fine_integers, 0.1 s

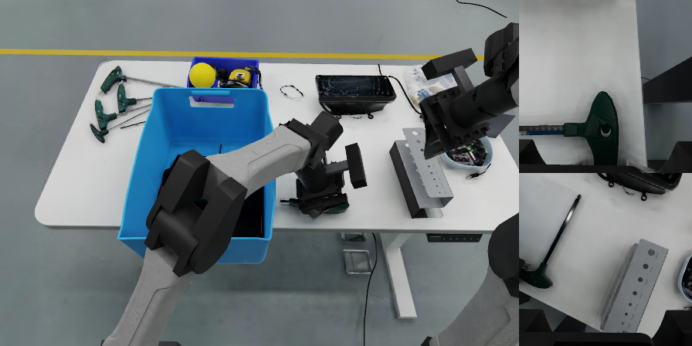R 387 -314 187, 35 19 -92, 43 -90 -2, 40. L 357 -93 14, -4 -48 -87, -100 2 3, 47. Camera -26 38 685, 58 -1 -82, 2 -100 2
38693,-31410,18724,-28970,-6524,-5949,4015,35657,-9256,1425,19141,-19351,4594,4667

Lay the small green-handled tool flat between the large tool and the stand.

38629,-29620,19340,-28732,-6856,-6056,4052,35437,-9031,4683,19251,-19453,4638,4565
